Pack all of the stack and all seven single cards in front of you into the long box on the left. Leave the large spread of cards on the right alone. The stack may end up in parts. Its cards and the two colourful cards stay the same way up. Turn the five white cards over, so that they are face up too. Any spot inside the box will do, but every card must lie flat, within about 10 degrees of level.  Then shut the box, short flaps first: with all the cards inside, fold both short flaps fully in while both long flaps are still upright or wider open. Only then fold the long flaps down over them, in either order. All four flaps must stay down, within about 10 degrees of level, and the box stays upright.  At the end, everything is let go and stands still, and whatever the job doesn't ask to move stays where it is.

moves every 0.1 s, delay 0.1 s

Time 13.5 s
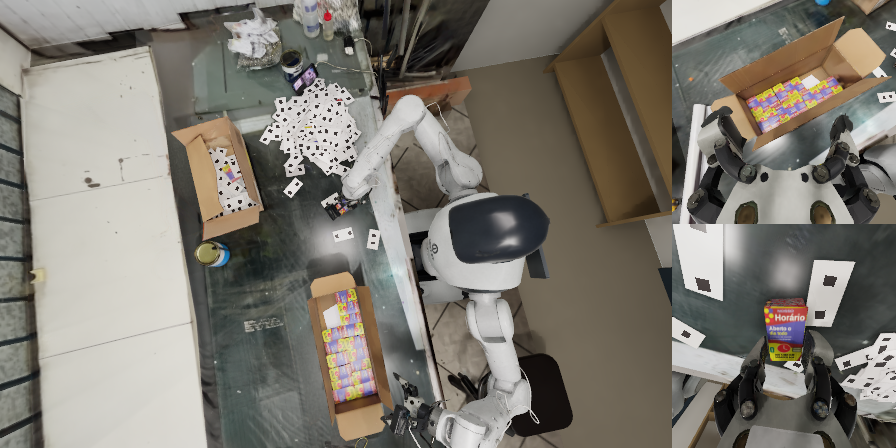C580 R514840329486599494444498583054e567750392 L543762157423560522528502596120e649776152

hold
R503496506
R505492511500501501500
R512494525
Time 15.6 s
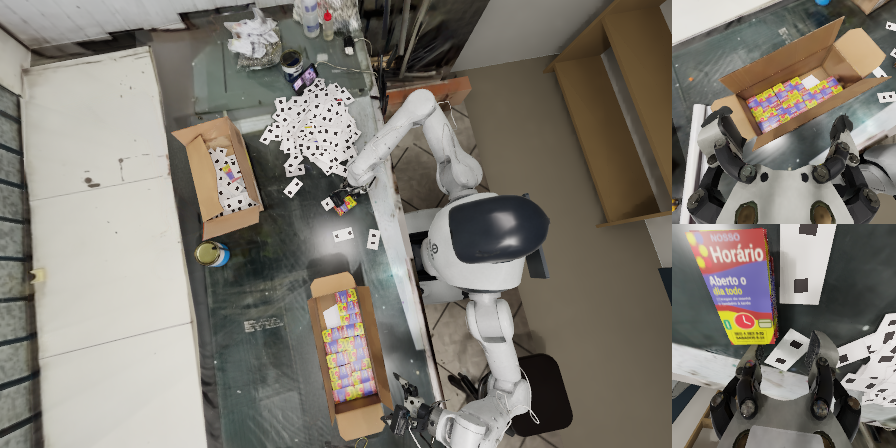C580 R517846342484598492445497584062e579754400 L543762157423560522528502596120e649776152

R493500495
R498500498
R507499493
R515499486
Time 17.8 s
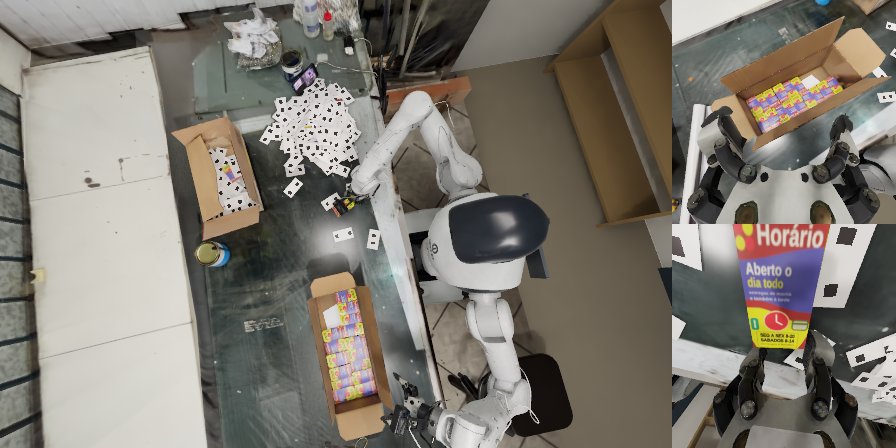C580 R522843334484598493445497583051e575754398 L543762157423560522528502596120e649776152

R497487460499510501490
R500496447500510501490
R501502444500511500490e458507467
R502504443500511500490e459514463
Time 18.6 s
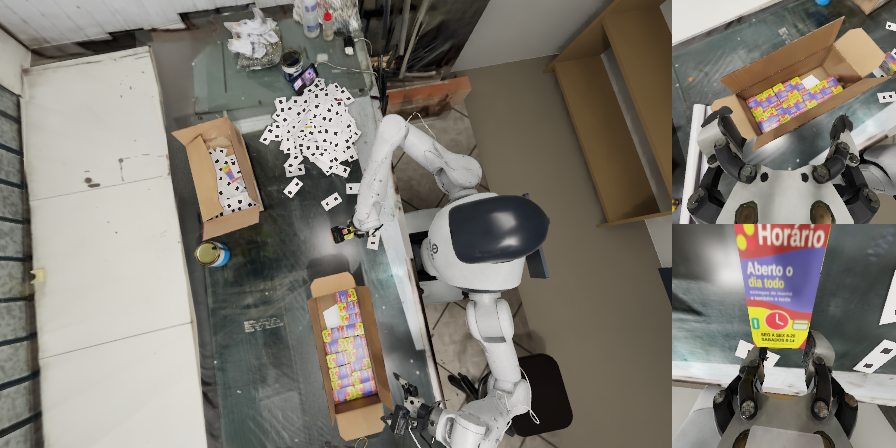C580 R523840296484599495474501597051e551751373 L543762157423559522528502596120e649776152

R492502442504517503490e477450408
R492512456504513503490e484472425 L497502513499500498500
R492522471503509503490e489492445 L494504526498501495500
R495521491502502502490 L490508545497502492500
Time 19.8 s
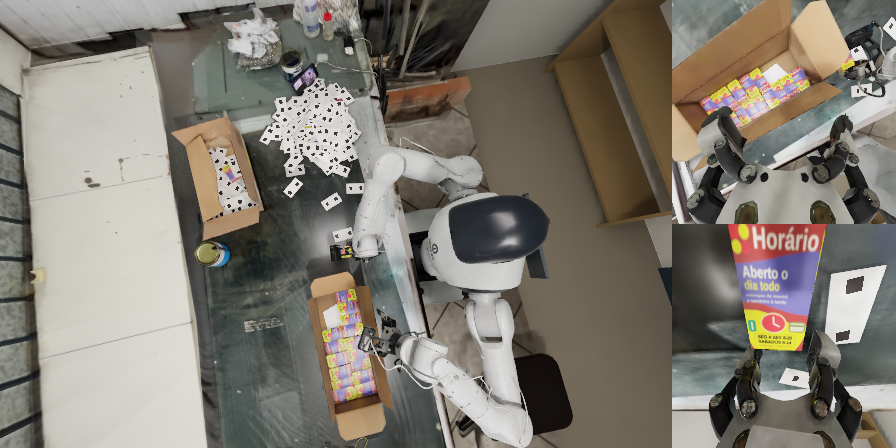C580 R521850276482598500492499600065e543734340 L532770209447583516531501595120e621737146

R500473503 L486513562495502489500
R498463513500497500500 L486513562496502489500e439452546
R494458524500495499500 L487514563496502489500e443460553
R482474542500492500500e522467524 L488515561496501490484
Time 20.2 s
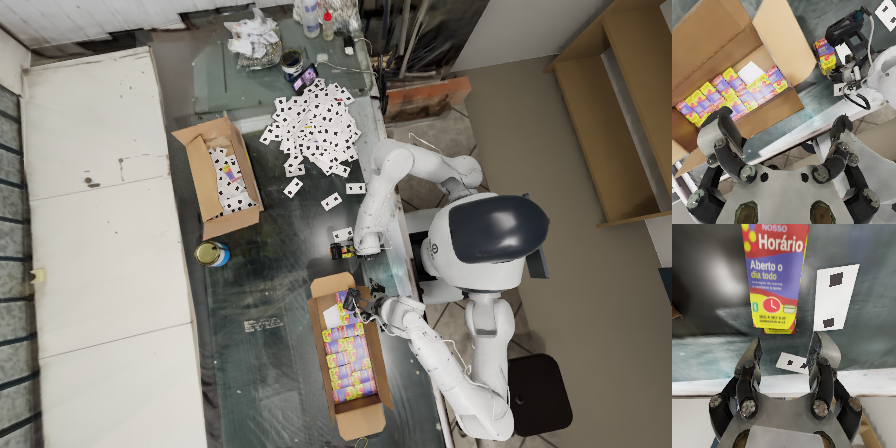C580 R521839280483598501488497599065e547724341 L527775235462592512534502594120e597716161

R475493553500489500500e517480528 L491516563497502490484
R474502563502490499500 L493518564498502491471
R475501560500490499500 L495520565498501491479e464491566
R474501560500490499500 L497529560498500491468e469497566
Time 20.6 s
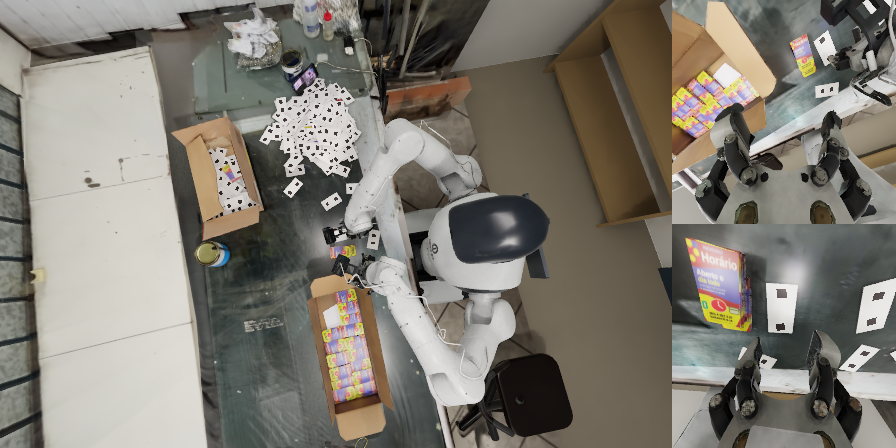C580 R512835300483599498470497595065e553717353 L523781260476597508535501594093e577709184

R474501560501490499500 L495536551497499492478
R474501560501490499500e508509532 L498546536499492494488
R474501560500490499500e507513533 L500551525500485498500
R482510543499493499500 L502554514500484498500e481526519
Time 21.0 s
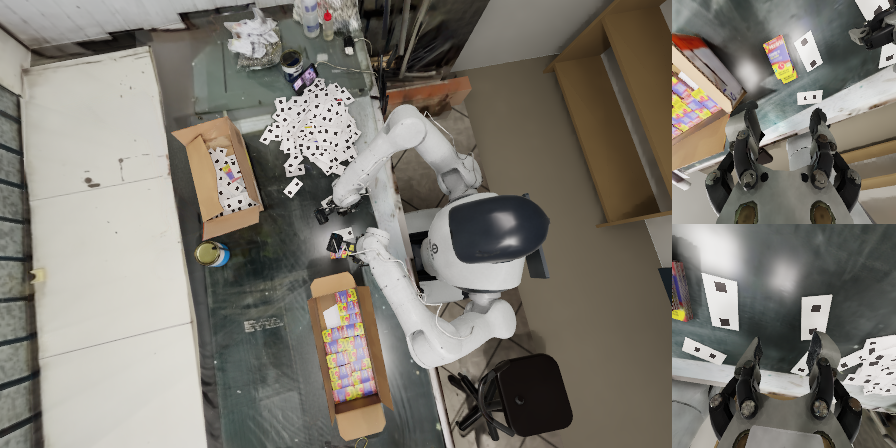C580 R502836324485599496453496588065e556719364 L521796277483598503527502596067e566712204

R489518528500496499500 L505556509501486498500e483527515
R496517512 L501556502500485500500
R499512505 L505558502500486498500
R501506500 L506552504501488498500
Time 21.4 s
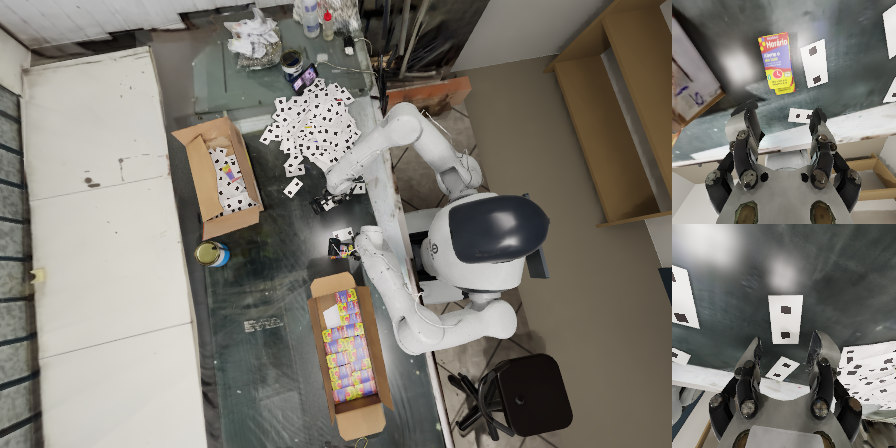C580 R498842335485599495448496586065e556723368 L520817280483598500504501600067e560723210

R501502499 L503545502500489499500e492521517
L503532502500492499500e496512515
L502521502500495499500
L501511502
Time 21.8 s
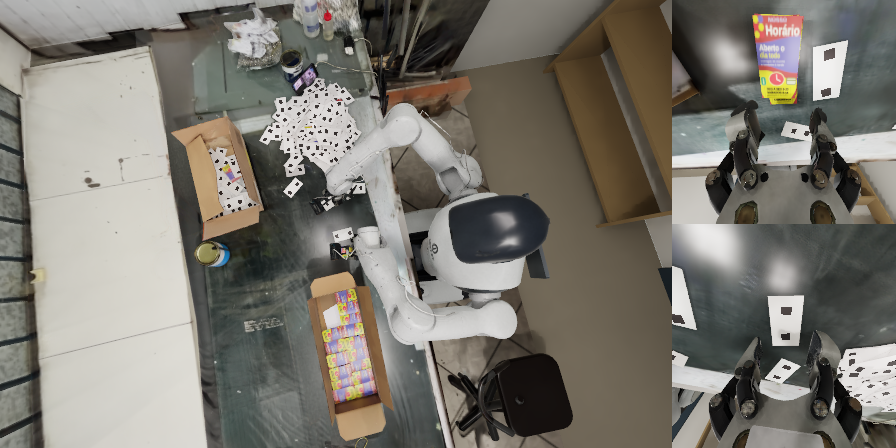C580 R498843335486599495448497586065e555724368 L520832280484599497489501599067e557730215

L502506502
L503503503e500499504
L503503503e500499504
L501502503
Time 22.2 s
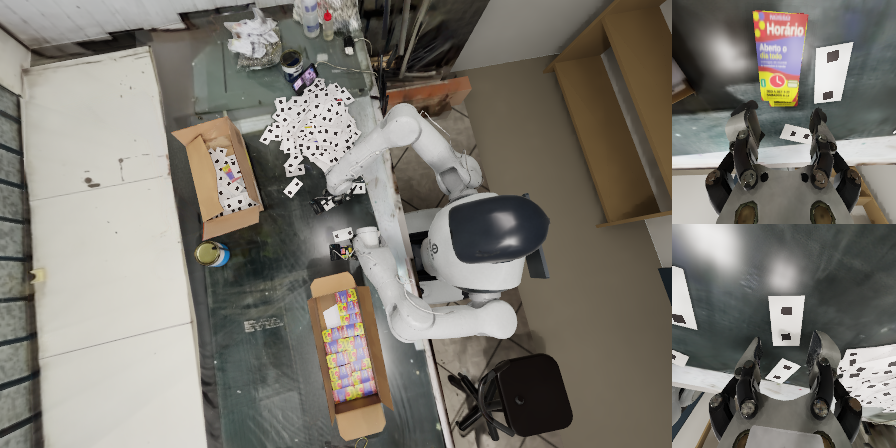C580 R498843334486599495448497586065e555724368 L520833280485599497488501599067e557730217

L502502503
L502501502
L502501501
L502501501
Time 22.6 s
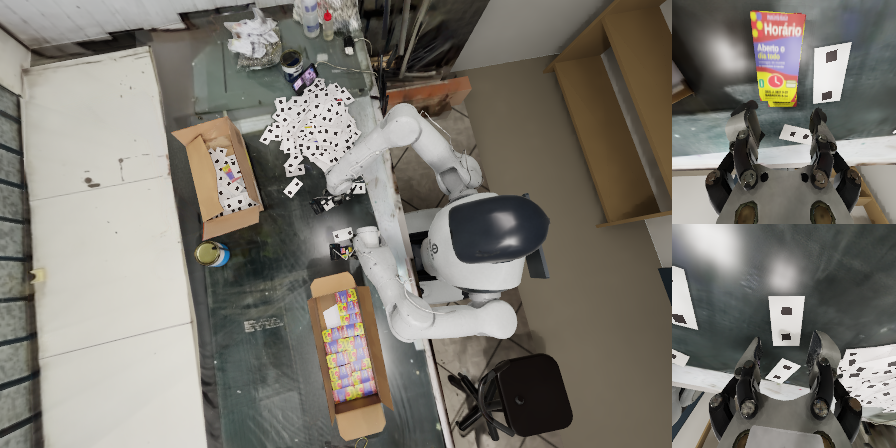C580 R498843334486599495448497586065e555724368 L520834280484599497488501599067e557731217

hold
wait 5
L500511498500500500506
L501522495500499500506
L501526495e499505512
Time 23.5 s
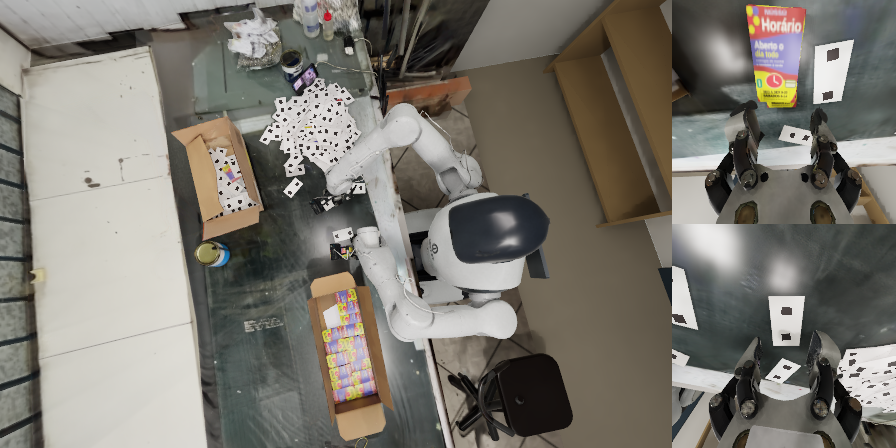C580 R498843334486599495448497586065e555724368 L521837280484599498488501599070e556732218

L500524498e501500518
L496515497
L496510497
L498506499
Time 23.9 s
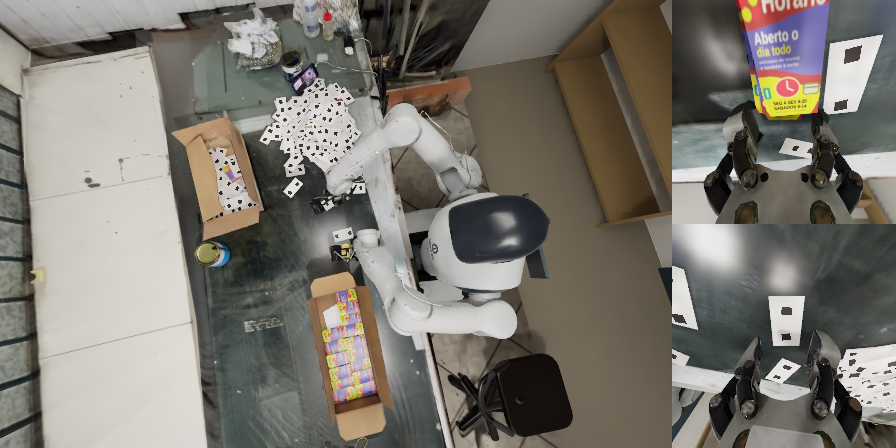C580 R498843334486599495448497586065e555724368 L521845280485599497487501599072e556733222

L499502499e502496507
L498499499500500501460e503492509
L497498498499500501460
L498499498499500500471
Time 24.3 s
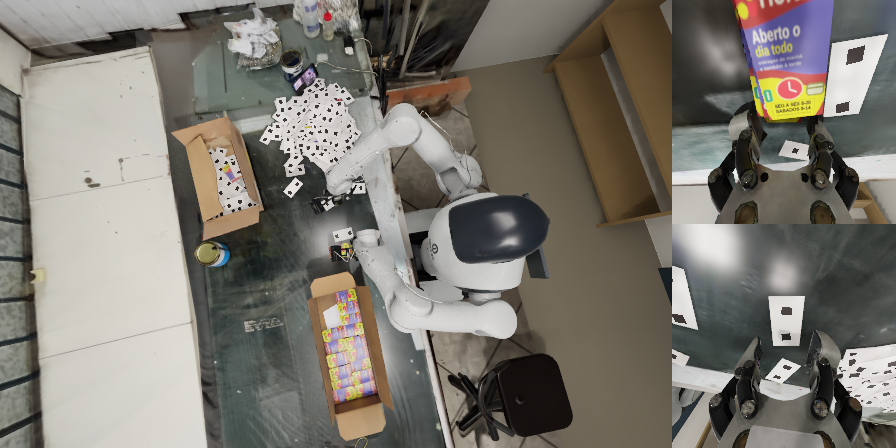C580 R498843334486599495448497586065e555724368 L521846280485599498487501599056e557733224

L499499499500500500479
L499500499500500500479
L499500499500500500479
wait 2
L500493500
L500486500
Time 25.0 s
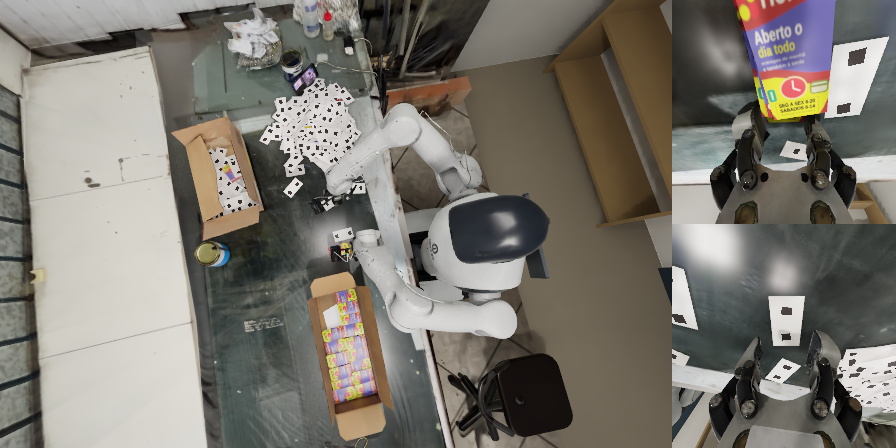C580 R498843334486599495448497586065e555724368 L521845279485599497487501599052e557732224

L499474500500502500490
L499466500500503500490e512469503
L496450498500511501490e519456501
L493439495499519502490
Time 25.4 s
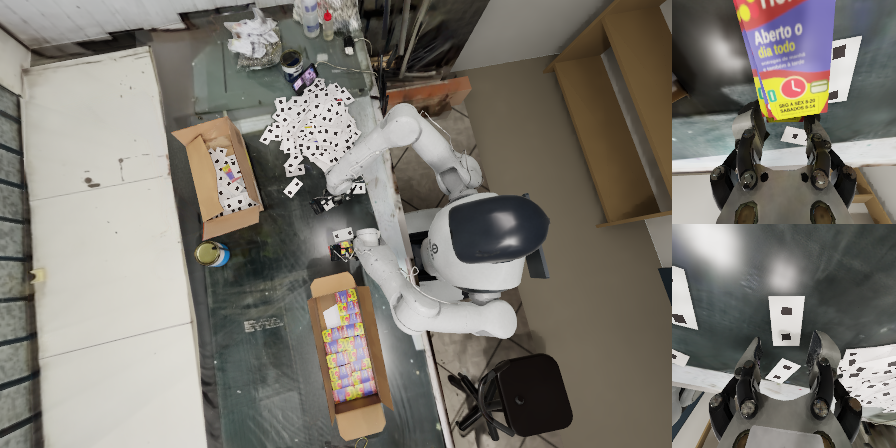C580 R498843334486599495448497586065e555724368 L521834280486599498493501600052e560723223

L491434494500520502490
L493435496500520501490
L492439487500522501490
L490444478501524502490
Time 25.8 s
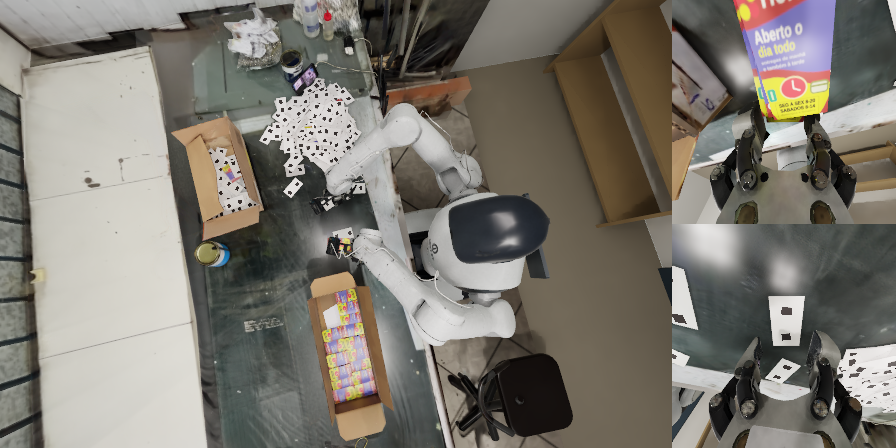C580 R498843334486599495448497586065e555724368 L520809277486599503524501597052e570706219

L490462462500524501490
L492478453500524501490
L494492443500523500490e509499453
L494497438500524500490e508505450
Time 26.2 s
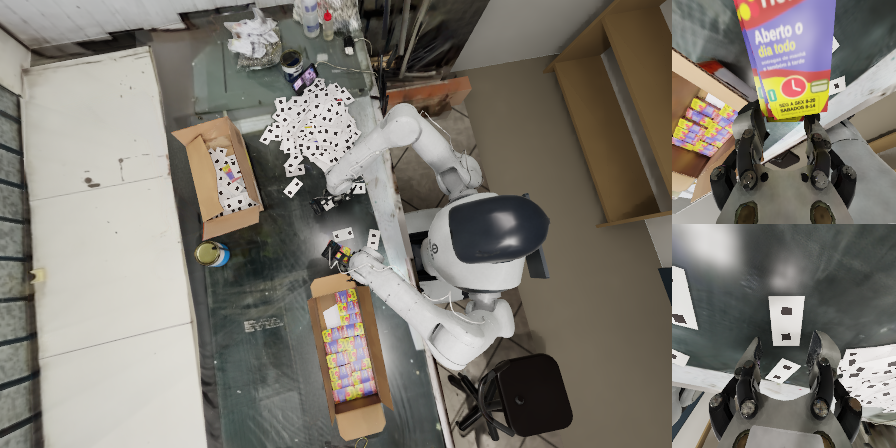C580 R498843334486599495448497586065e555724368 L517795261486599508559502581052e577699206

L495501437500524499490
L495502437500523499490
L494502437501523499490
L493501437501523499490
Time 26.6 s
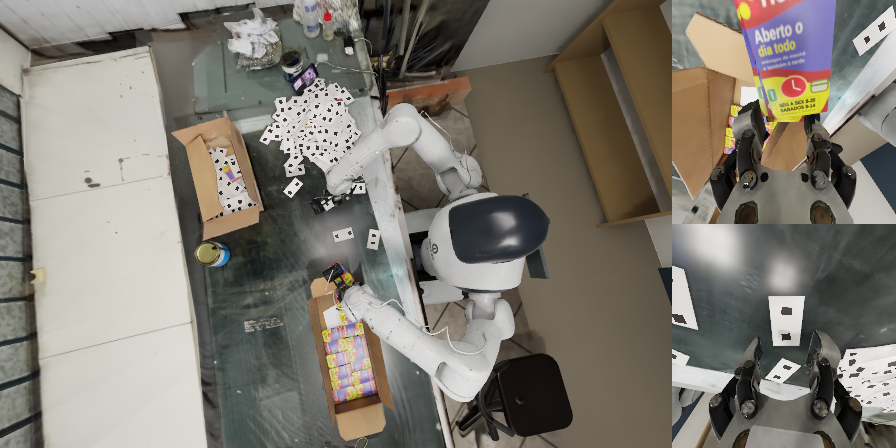C580 R498843334486599495448497586065e555724368 L516795234490599512585502553051e581702188

L494506439501524500490
L496512443501524500490e504531459
L502524447501512499490e506535459
L505533452
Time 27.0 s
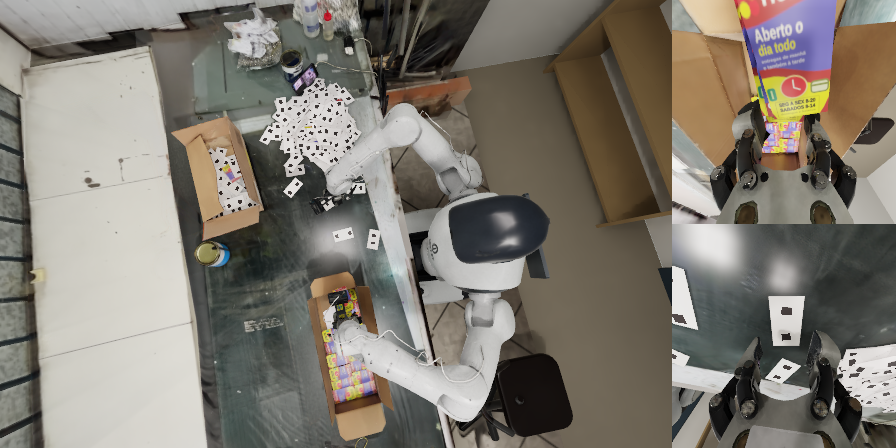C580 R498843334486599495448497586065e555724368 L514798208495599514598502521051e584711172

L510541456
L512545458
L514542459
L514536458
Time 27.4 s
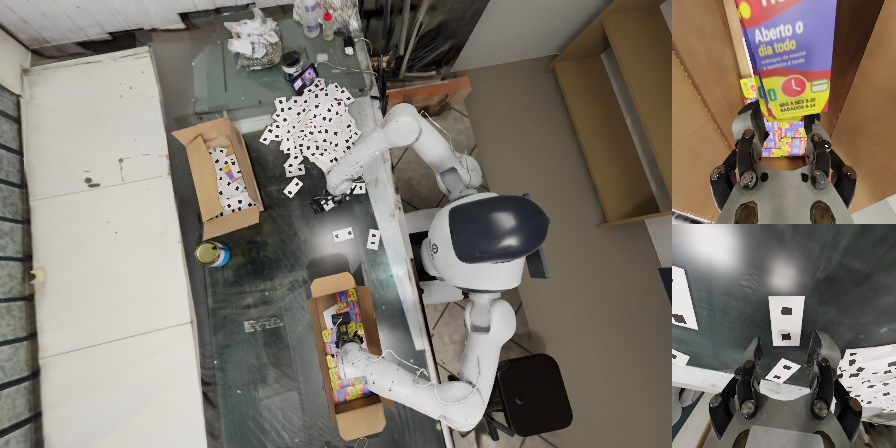C580 R498843334486599495448497586065e555724368 L517815188495599514598502520051e588724160

L512528458
L511524459
L509521459
L511520455
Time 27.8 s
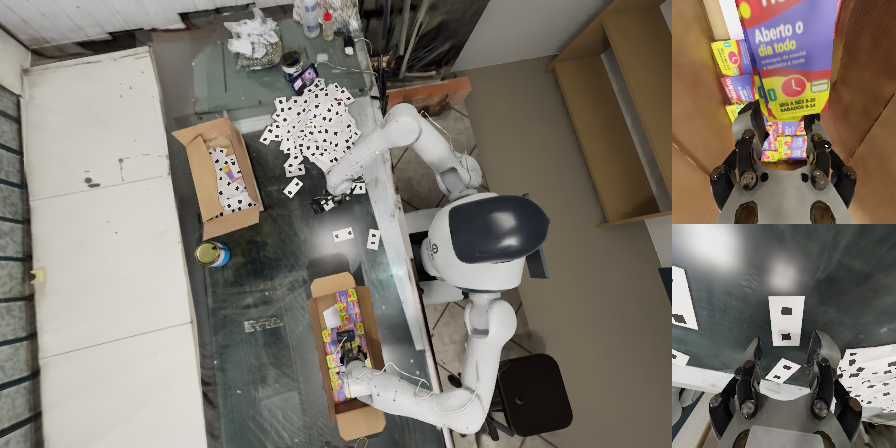C580 R498843334486599495448497586065e555724368 L522826171495599516598501520051e592731155

L507518469
L504517486
L501514497e489497508
L500512500e487493510
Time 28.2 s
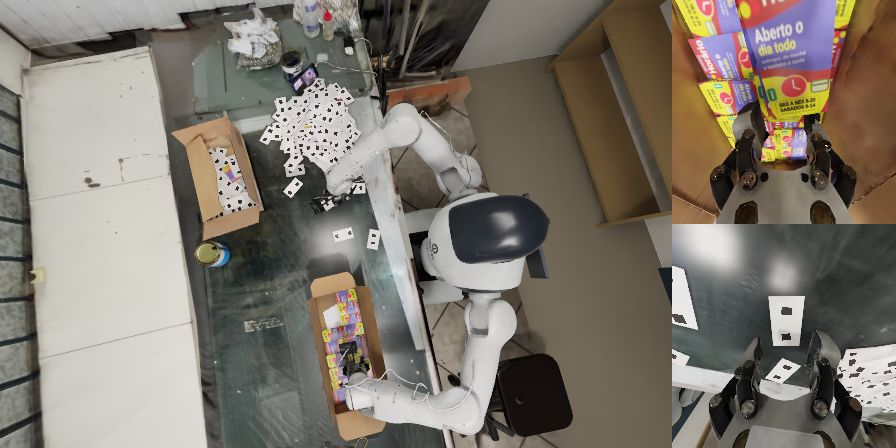C580 R498843334486599495448497586065e555724368 L524833162496599516598501521051e591731155

L501508498
L502507498
L503507498
L503507498e495498504
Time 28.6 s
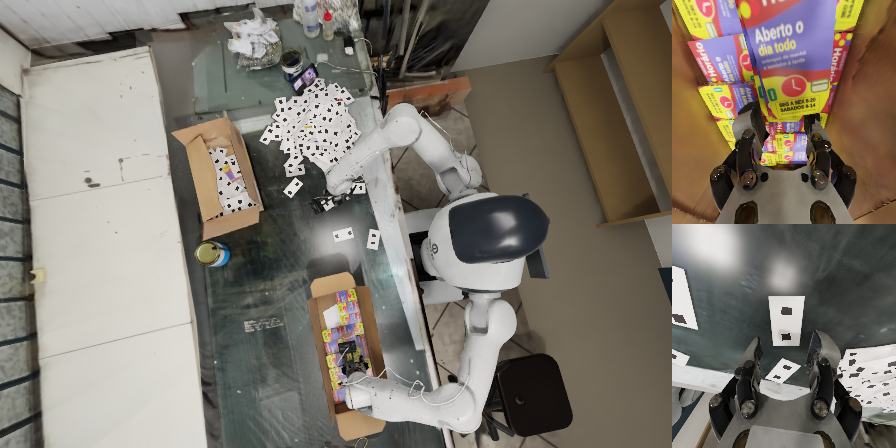C580 R498843334486599495448497586065e555724368 L523834162495599516598502521051e588729158

L504506499e495498504
L505506498
L505506498
L505506498
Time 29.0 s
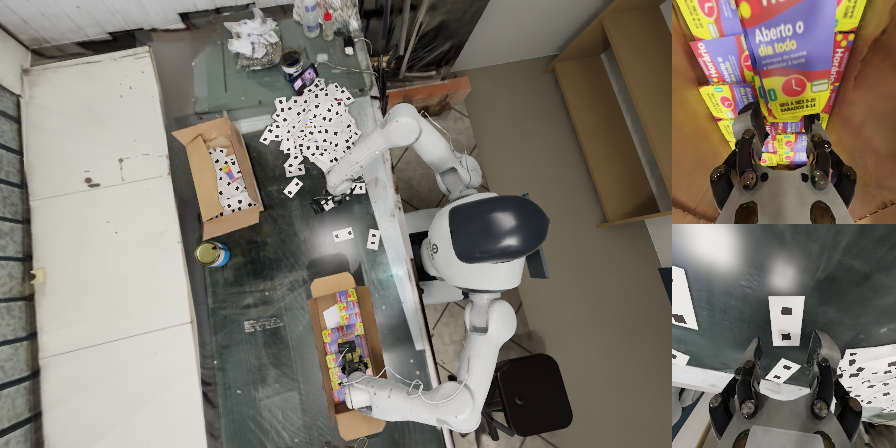C580 R498843334486599495448497586065e555724367 L523835162495599516598502521051e587728159

L505506498
L505506498
L505506498
L505506498
L505506498
L505506498
L505506499
R498510499 L505506499499500499514
R495520498 L505505498499500499513
R498520499 L505504499500500499510
R500515500 L502502500e492493509
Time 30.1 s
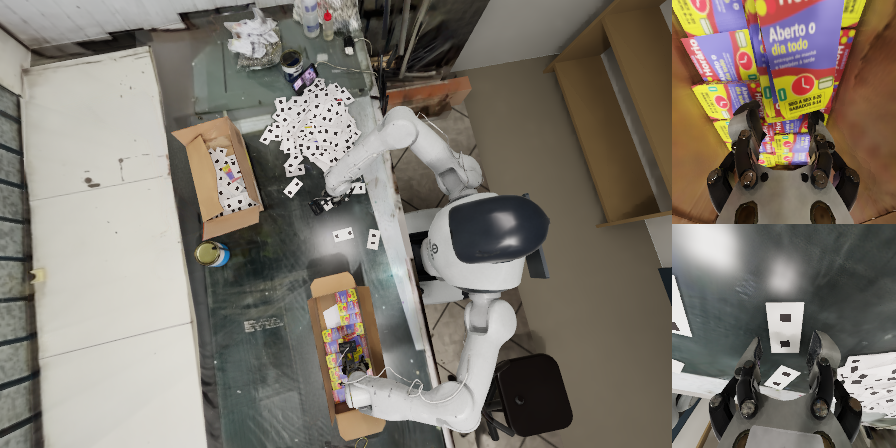C580 R497847334486599495449497586065e553727366 L524836161495599515598502521062e587728159

R500510499 L502502500e490491511
R501509499 L503501499
R500505499 L503501499
R500502500 L502501499
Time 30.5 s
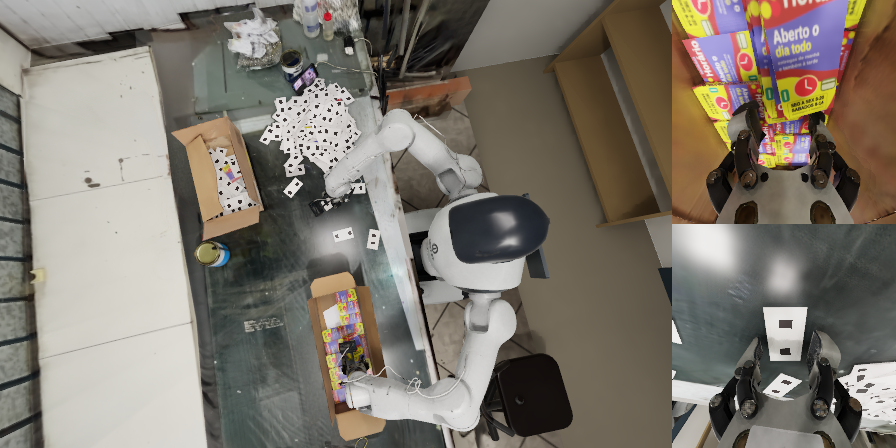C580 R497851334486599495449497586065e552729366 L524836161495599515598502521064e585726161

R500500500500501500465 L502501499
R500500500500500500465 L502501500
R501501501500500500477 L501501500e493495508
R501500501500500500485 L501501499e493496507
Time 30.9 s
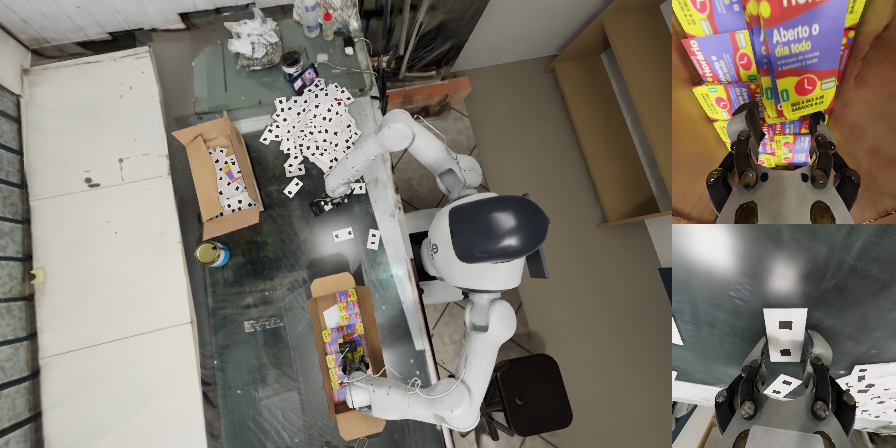C580 R496851334486599495449497586046e551729366 L524836161495599515598502521064e585726161

R501500501500500500485 L501501499
R501500501500500500485
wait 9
R500487498497499502490 L501488499
R500474497495497503490 L501474499
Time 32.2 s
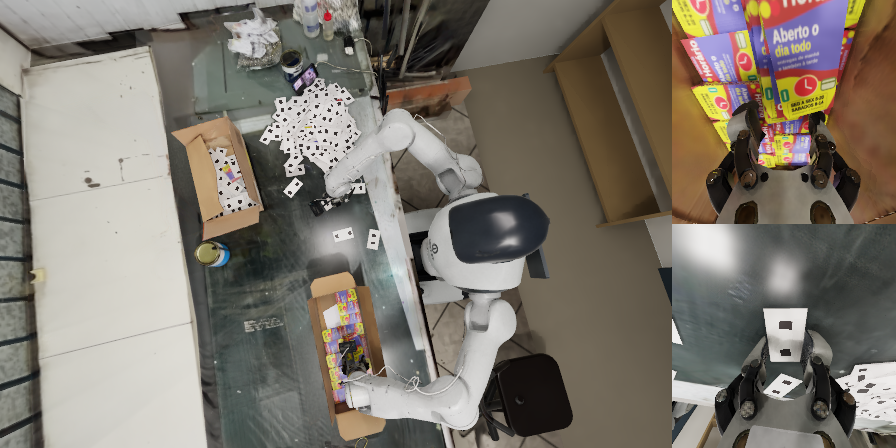C580 R497850334485599494449498586046e553728367 L524835161496599515598501521064e584724163

R502461482487493509490 L495450502
R505456468480490513490 L493436504e514464514
R508454460476489514490e537502544 L490444505501488503500e509461523
R508455459476489515490e535512543 L491458505501475503500
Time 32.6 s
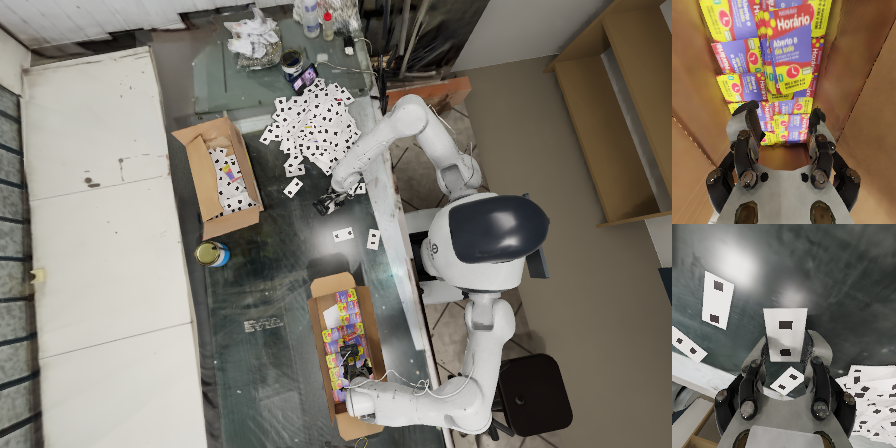C580 R498835325474592471438507578046e563724378 L524817163496599517597500525064e588714166

R508455456476489515490 L495467503500470503500
R509455457476489515490 L495468504500469503500
R509455458477489515490 L495470505500469502500
R509456458477489514490 L495472506500469502500
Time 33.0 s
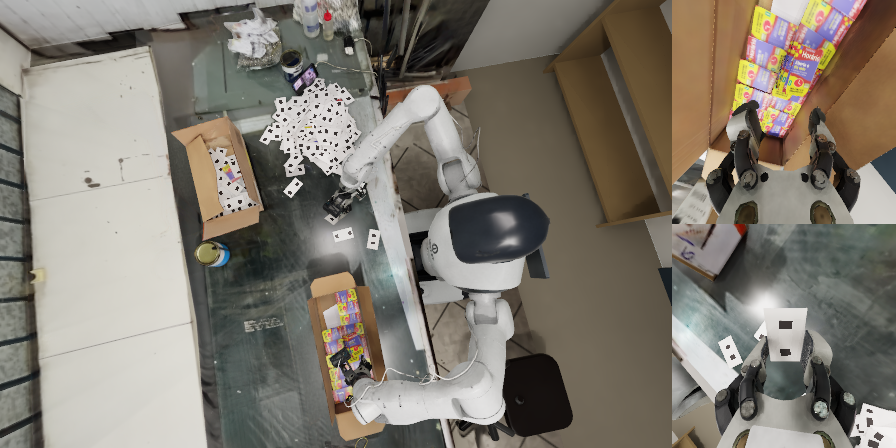C580 R501816306463569437424516562046e574730391 L522805168486598516577500564064e589701179

R509456458477488514490e506525513 L495473512503473500500e511483517
R509459460477488514490e499525508 L495474518507476499500e514489504
R509459459476489514490 L491474536518486495512
R509460460477489514490 L492476547525495490512
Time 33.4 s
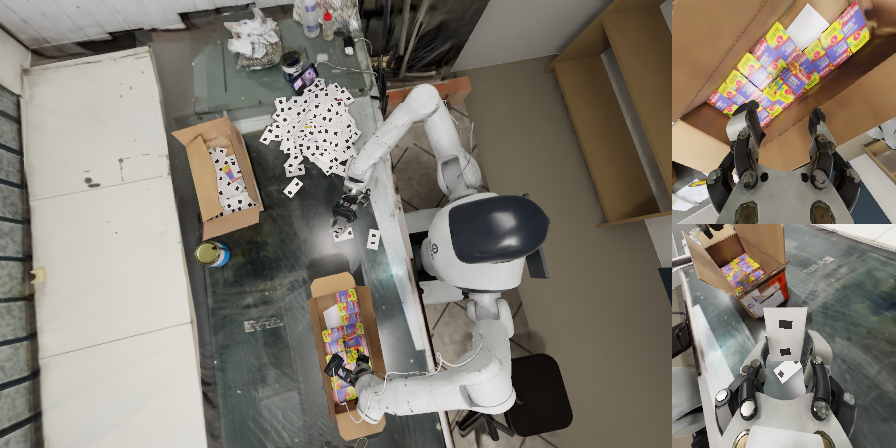C580 R505796288465534413411516542046e575738395 L520795176484596521547489588066e591696185

R510461460478488514490 L489480550528497490518e494524468
R510462459479488513490 L490483551528497490512e497530459
R505476461483491510490e469514479 L489481556530496491517
R501488464487493508490e469517476 L490482556530497490512
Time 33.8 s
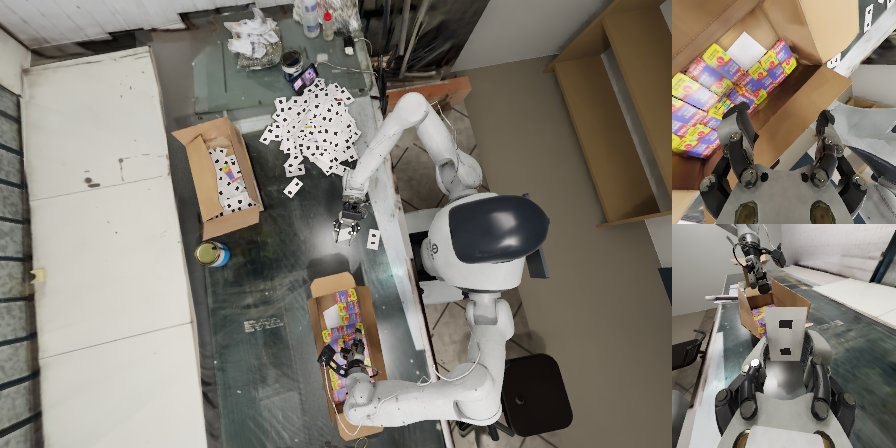C580 R508778272477497403403506523046e566741390 L518786197497582558536447577087e588705175

R499497474492495504490 L492484554529497489516e487535478
R499502483497497502490 L492485554529496488511e488537480
R499502492 L490485559529496490510
R500501497 L490489561526497490505
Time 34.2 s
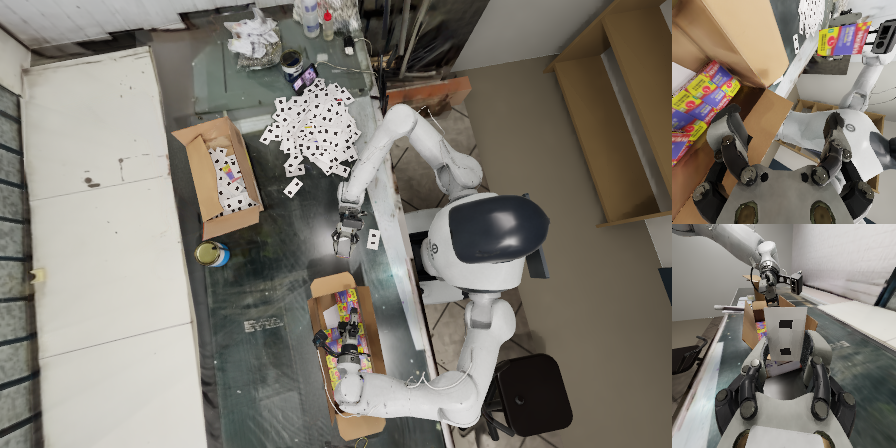C580 R509776263483486402401502517045e558745383 L514779219505550587521415548106e582718169

L490493563523498490500
L489496565522498491500
L490498559519498492500e480533506
L492498552517499492500e482533506
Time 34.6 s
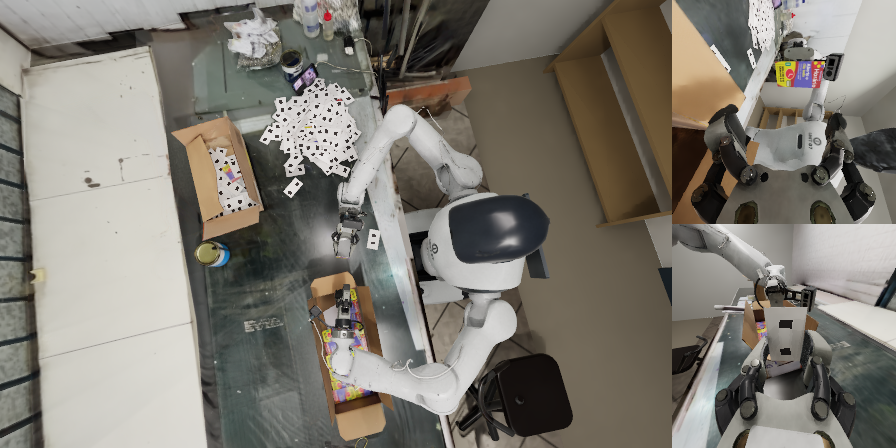C580 R509776262483486402401502517045e558745383 L510776243506517598508402517109e573728171

L494496536513499494500
L495498524507499497500
L495497510503499499500
L497497504
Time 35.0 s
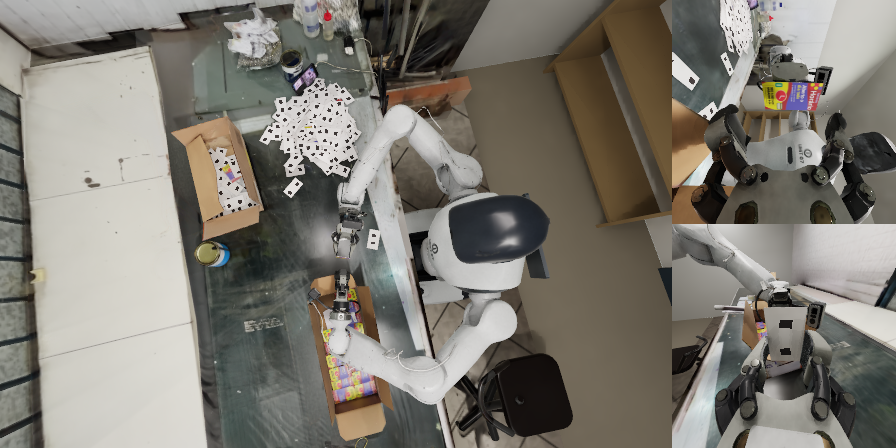C580 R508776262483486402401502517045e558745382 L508776255506502600500400502109e569737173

L497497501
L498498501
L498498501
L498498501
L498498501
L498498500
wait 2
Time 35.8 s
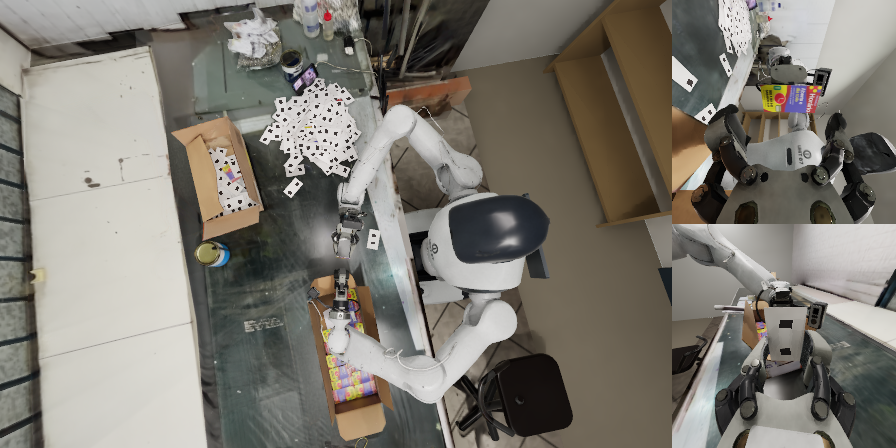C580 R508776262483486402401502517045e558745382 L507776256505501600500400501109e568737174

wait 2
L501499507
L501498513500500501500
L503497519500500502500
L504496521
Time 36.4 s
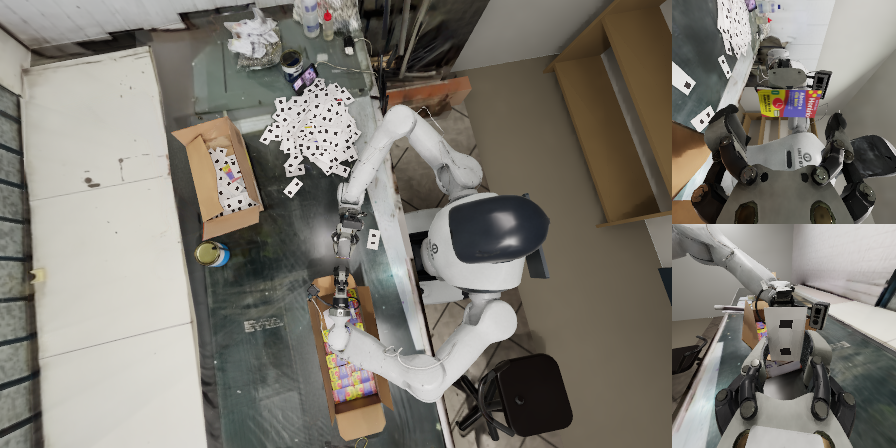C580 R508776262483486402401502517045e558745382 L507775259504501600501400501109e568736175

L504497517
L503499512500500501500
L502500507500500501461
L503501503500501501461
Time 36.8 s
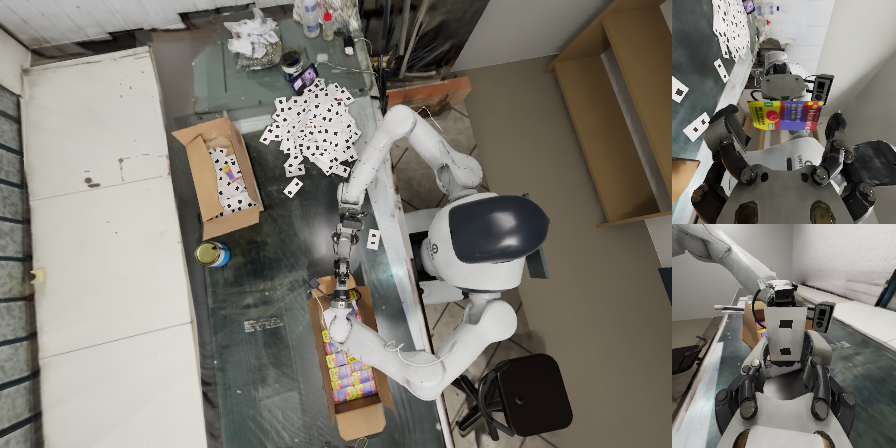C580 R508776262483486402401502517045e558745382 L508774265504501600502400501103e567735177

L501501500500501501473
L501500500500500500480
R500500500500500500521 L501500500500500500480
R500500500500500500521 L501501500500500500480
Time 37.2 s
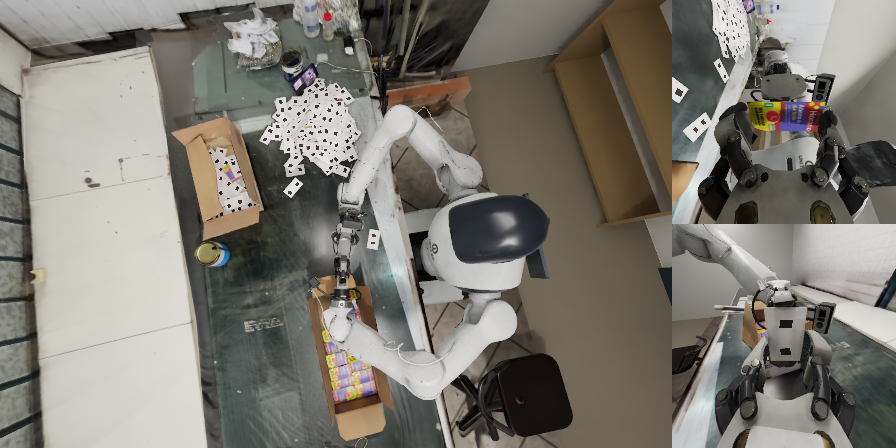C580 R508776262483486402401502517047e558745383 L508774266504501600503400501090e567734177

R502501514500500500516 L502505490493499500490
R504501527 L503509480487498499490
R511514528510502498500 L502512463478495499490
R519527522521502496500 L503517453471494499490
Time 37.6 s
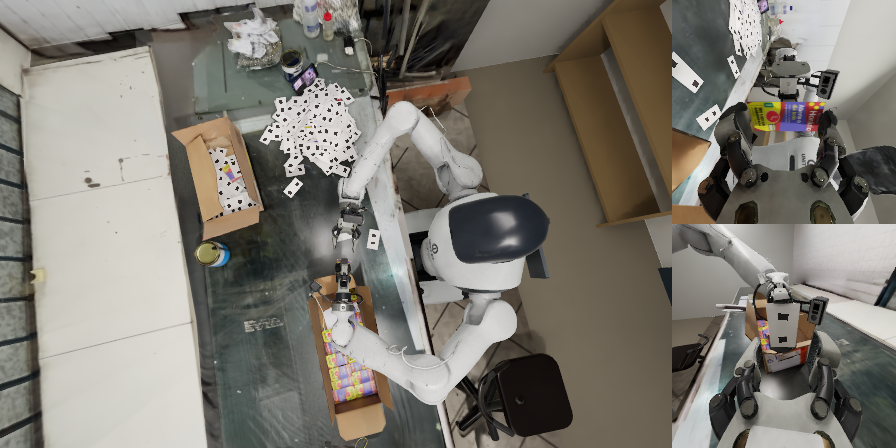C580 R510778269483489402401502517065e562745387 L509777261503516599502401516090e570729175

R525531516526501495500 L502515448469494499490
R525531512527501496500e526497518 L503515449469494499490e527467495
R526531511527500496500e519498513 L503516449469494500490e526471498
R526531510526501495500 L504514450470494500490
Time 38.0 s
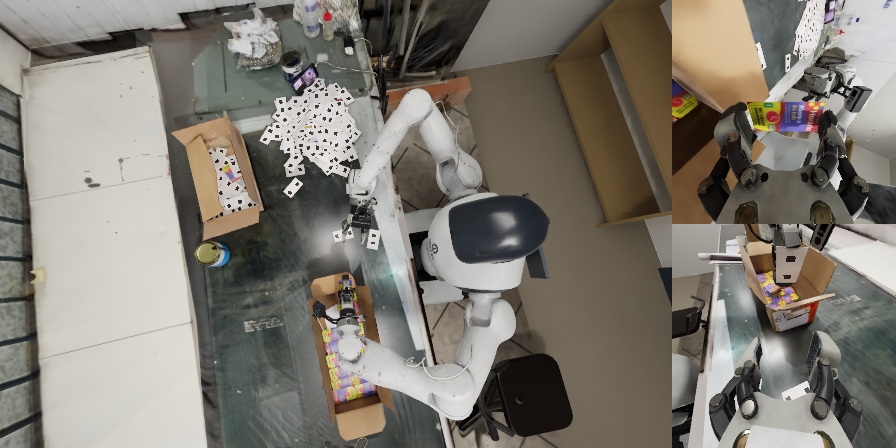C580 R519795276482530406402502520065e572742394 L511785241496558581497418558090e580714174

R526532509527501496500 L504519453470494499490
R528534509528500495500 L504523456469494499490
R528535510529499495500 L505533462469494498490
R528536510529499495500e480481478 L505539468469494499490
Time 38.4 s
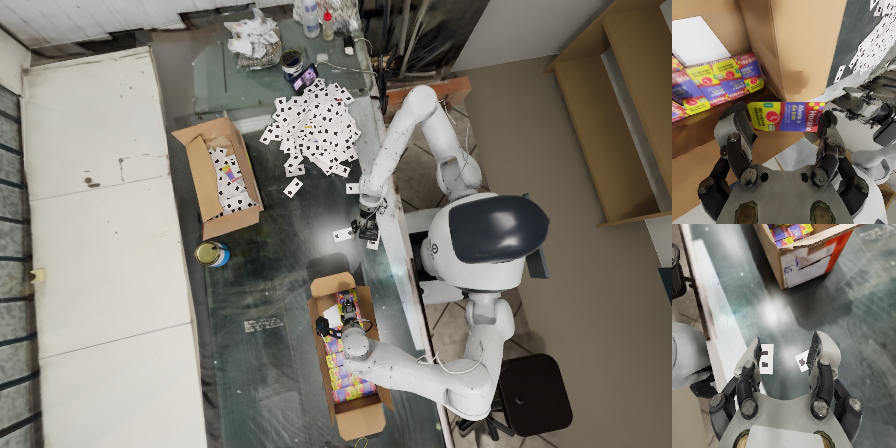C580 R530811281484566427403501523065e572736392 L512795223491588547489452587090e585704180

R528536510529500495500e474483471 L506546472469494498490
R530536508528499495500 L507548476469495498490e477503534
R530536509528498495500 L506556483478497498490e472518520
R529537510529499494500 L506562492488499498490
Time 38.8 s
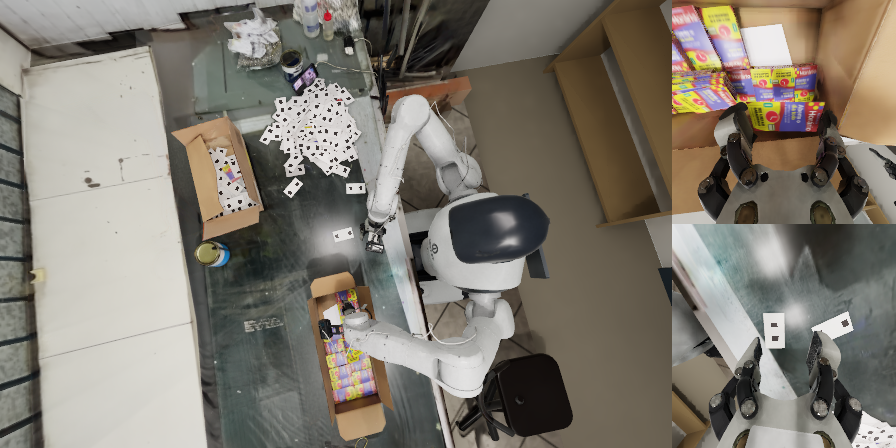C580 R540826287489592462403498524065e561728379 L512815213490599505481493598090e578702193

R520534506520499496500 L505557495494499498490
R512531502511499498500e478514471 L504547499
R505523502505500499500e487516488 L501529499
R503515499 L502515500e494512494
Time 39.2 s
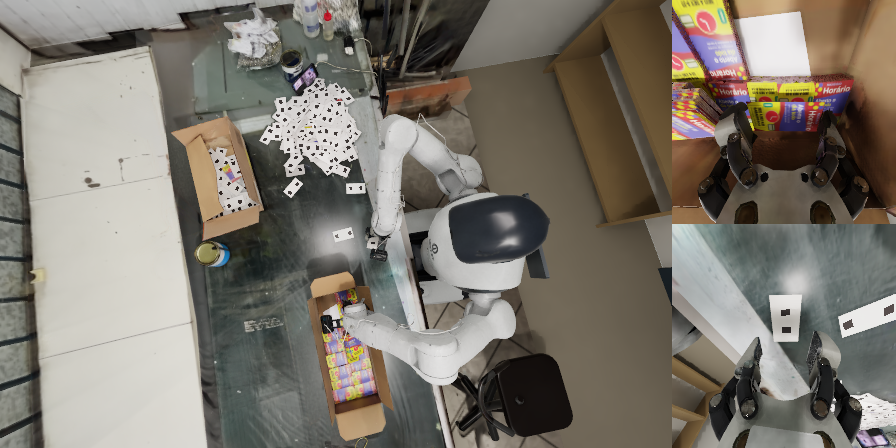C580 R547840290493599486403497524065e551727362 L514836211491600497480501598090e569712196

R500506499 L499505500e498505494
R500502500 L499502499
hold
hold
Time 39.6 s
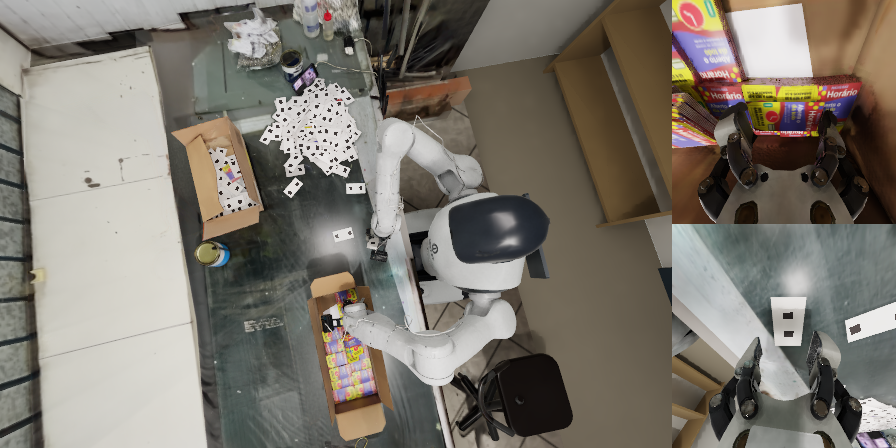C580 R548842290494599486403497523065e549730361 L514838212492600497480501598090e567714195

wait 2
R497511499500500500492 L500500499500500500518
R494521498500500500492 L500499499500500500518
R497520499500500500494 L500499500500500500514
R500515500
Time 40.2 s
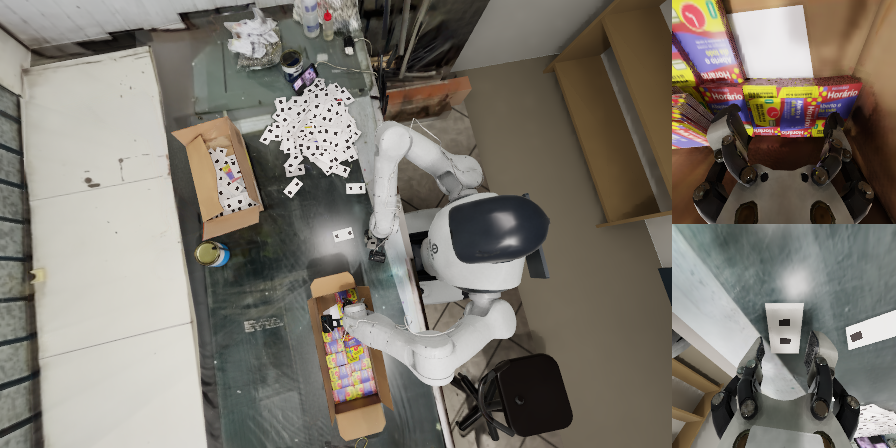C580 R546847289493599486403497523058e547732359 L514838212492600497480501598105e567714195

R501510501
R500508501
R500505500
R500502500
